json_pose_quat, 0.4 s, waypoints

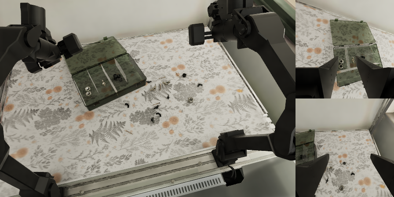R 353 -315 294, 76 -2 -65, -3 -100 -1, 86. L 429 199 224, 56 -13 -82, 13 -96 24, 35. Camera -119 7 716, 52 -12 -84, -23 -97 0
{"right": {"position": [0.353, -0.315, 0.294], "rotation": [0.001, 0.908, -0.018, 0.419], "gripper": 0.086}, "left": {"position": [0.429, 0.199, 0.224], "rotation": [0.096, 0.949, 0.096, 0.285], "gripper": 0.035}}

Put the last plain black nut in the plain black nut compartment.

{"right": {"position": [0.353, -0.315, 0.295], "rotation": [0.001, 0.908, -0.019, 0.419]}, "left": {"position": [0.370, 0.282, 0.273], "rotation": [0.022, 0.924, 0.014, 0.382]}}
